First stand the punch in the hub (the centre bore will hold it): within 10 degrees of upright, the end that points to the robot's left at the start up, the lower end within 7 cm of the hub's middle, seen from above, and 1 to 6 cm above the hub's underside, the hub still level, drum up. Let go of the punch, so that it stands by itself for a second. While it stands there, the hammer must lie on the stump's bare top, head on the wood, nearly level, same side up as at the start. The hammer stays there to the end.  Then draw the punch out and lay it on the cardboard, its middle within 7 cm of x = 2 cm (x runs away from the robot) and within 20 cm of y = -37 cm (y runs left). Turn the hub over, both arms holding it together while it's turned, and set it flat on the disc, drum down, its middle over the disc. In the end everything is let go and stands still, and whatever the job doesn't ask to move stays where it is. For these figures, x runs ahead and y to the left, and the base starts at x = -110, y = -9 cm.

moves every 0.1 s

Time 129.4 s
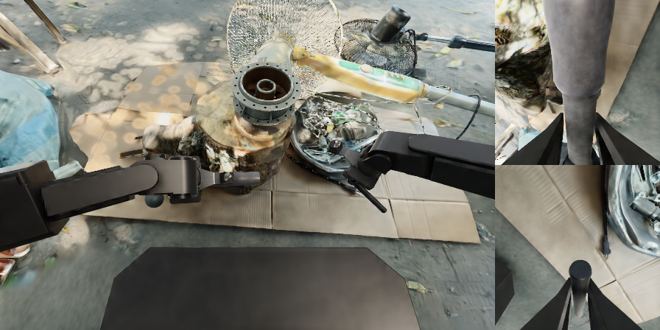C561 R575639319499600509562494578016e626550272 L462626315482590540503541409032e396563277

R496450504510503512490 L508444522507509496490
R497452505510502510490 L506461522506513496490
R497463505508501507490 L503473517505510498490e493474511
R497462505508501508490e514488481 L501478519505511499490e494474512
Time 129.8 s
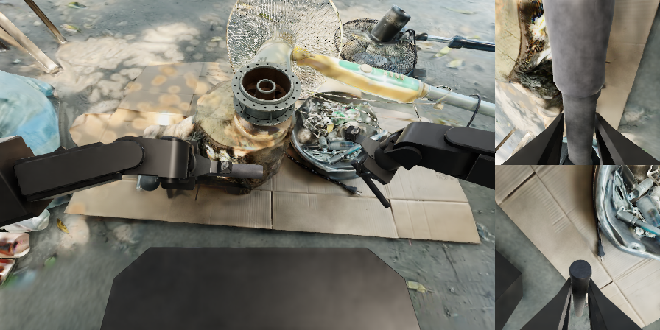C561 R574626319488597519565493576016e633543265 L463618319491590543490542410032e393556280

R497457507509502510490e515486479 L502481521504516499490
R500462506508503508490 L501482519504511499490
R501465502507502507490 L499482522505510500490
R498461502509502509490 L500482524505515499490
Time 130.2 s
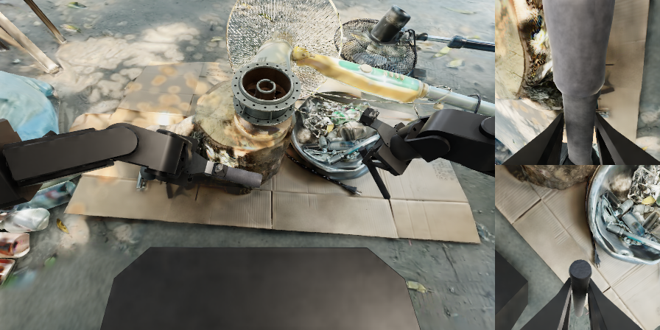C561 R573614321479593529568493573016e637539259 L464619322501591541472539413032e392550283

R500464503508502507490 L500481523506511499490
R499464503508502507490 L499480524506510500490
R493460505509502509490 L500481524505515499490
R495465503507501507490 L501481522505511499490
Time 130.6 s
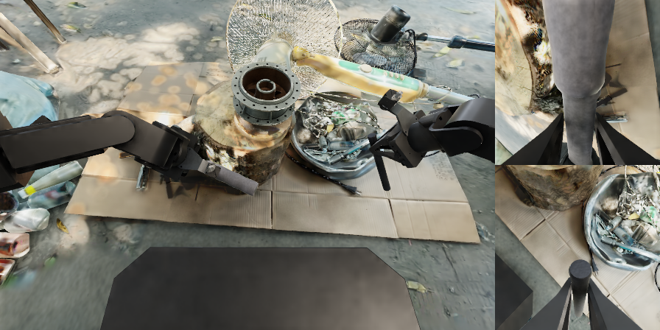C561 R572602322471588538571494570016e640534254 L464619326510592539456539419032e392545285

R489468505508501506490 L499480524506510499490
R481466509510502509490 L501481525505515499490
R481469508508500508490 L501481521505510499490
R480471507507501507490 L501479524506510499490
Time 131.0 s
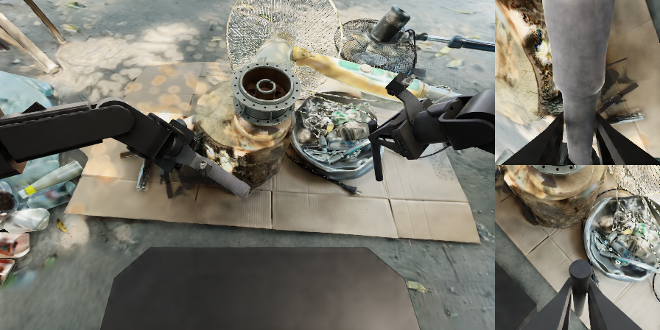C561 R568594324466582546574494567016e641533253 L463619329517592536443539428032e392541287

R476468511509502509490 L504480524505515498490
R473469509509499508490 L503480522505511499490
R472469508509499508490e496512505 L503479525506511499490
R473465511510501509490e495513506 L506479525506515498490
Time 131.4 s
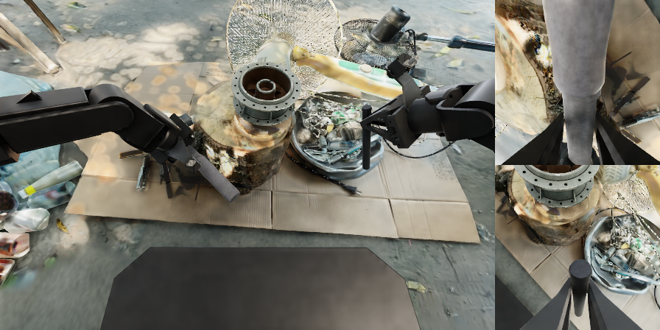C561 R560586328460574555577495564016e639536255 L462619333524592531430538440032e393537289

R476470509509501508490 L506479522505511499490
R474473506508500508490 L507479524506512499490
R473469508510501509490 L510480525505516498490
R475470507509500508490 L511479523505512497490
